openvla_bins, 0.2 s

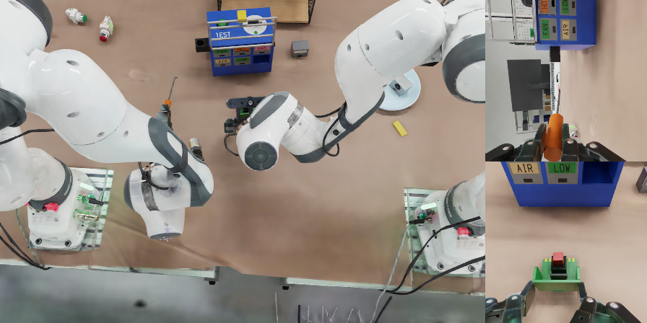R 14 -124 1135, -5 -34 94, 100 -8 3, 50. L -205 -131 1028, -10 -86 50, 1 50 87, 17. Camera 1061, 0 -34 -94

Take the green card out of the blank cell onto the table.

128 128 128 128 128 128 112 128 129 129 127 127 127 0
